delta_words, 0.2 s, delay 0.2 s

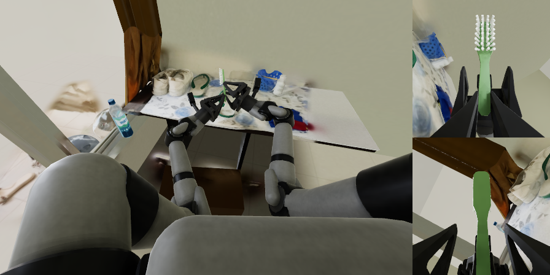R 78 325 585, -78 -24 59, 8 88 46, 65. L 65 346 554, 71 -37 60, -8 -88 -46, 16. Base. Camera 482, 0 72 69, 100 0 0

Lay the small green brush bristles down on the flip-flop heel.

R left 2 up 1 away 2 tipaway 0 open 1 L close 16 B500500500
